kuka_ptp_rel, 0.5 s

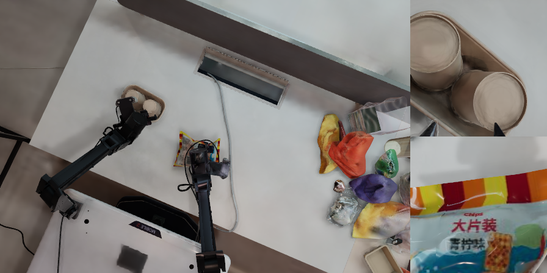R joints 30 105 85 -47 8 105, 394 -109 105, 34 8 -94, -92 -20 -35, 75. L joints -23 104 83 -35 -21 -52, 457 183 130, 58 13 -80, 52 -82 24, 38. Camera 359 -126 1520, 8 3 -100, 39 -92 0

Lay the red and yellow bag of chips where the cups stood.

R: PTP_REL {A1 -9.89, A2 12.48, A3 17.44, A4 -9.16, A5 7.14, A6 22.90}
R: GRIP(63.6)
L: PTP_REL {A1 5.72, A2 -1.56, A3 0.98, A4 -9.14, A5 10.90, A6 -27.94}
L: GRIP(22.4)
